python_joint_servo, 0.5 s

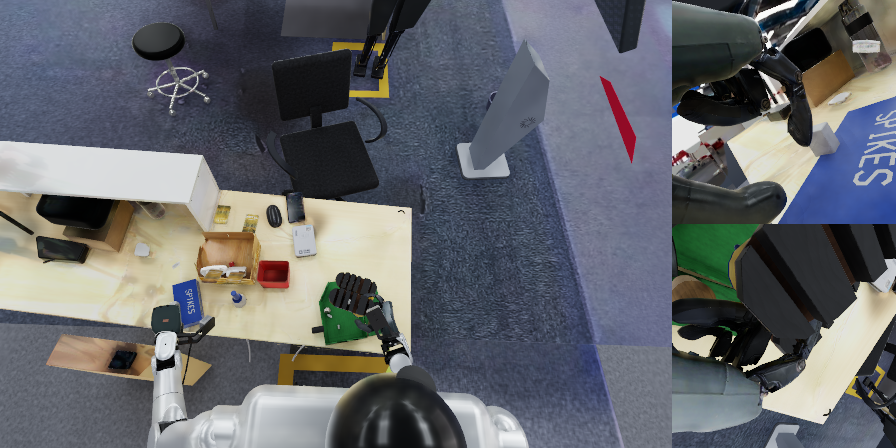R joints 4 -2 38 -100 16 -19 8, 335 -57 189, 36 87 -35, 93 -34 12, 55, tips 23 87 132, 2 164 142, -23 94 76, -48 99 82, -69 120 74. L joints 9 32 14 -70 -67 3 -9, 333 565 72, 25 25 -94, -94 -16 -30, 34, tips 20 -64 80, 10 -141 139, -18 -101 65, -33 -120 76, -54 -128 64. Camera 46 55 1357, 45 -2 -89, -1 -100 2
right.servo_j([0.072, -0.040, 0.661, -1.747, 0.277, -0.326, 0.145])
right.gripper.move(0.055)
right.move_thumb(0.023, 0.087, 0.132)
right.move_index(0.002, 0.164, 0.142)
right.move_middle(-0.023, 0.094, 0.076)
right.move_ring(-0.048, 0.099, 0.082)
right.move_little(-0.069, 0.120, 0.074)
left.servo_j([0.155, 0.557, 0.253, -1.225, -1.176, 0.051, -0.153])
left.gripper.move(0.034)
left.move_thumb(0.020, -0.064, 0.080)
left.move_index(0.010, -0.141, 0.139)
left.move_middle(-0.018, -0.101, 0.065)
left.move_ring(-0.033, -0.120, 0.076)
left.move_little(-0.054, -0.128, 0.064)

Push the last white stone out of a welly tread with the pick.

right.gripper.move(0.005)
right.move_index(0.002, 0.163, 0.142)
left.servo_j([0.168, 0.551, 0.262, -1.290, -1.150, -0.010, -0.120])
left.gripper.move(0.042)
left.move_thumb(0.020, -0.065, 0.080)
left.move_index(0.010, -0.140, 0.139)
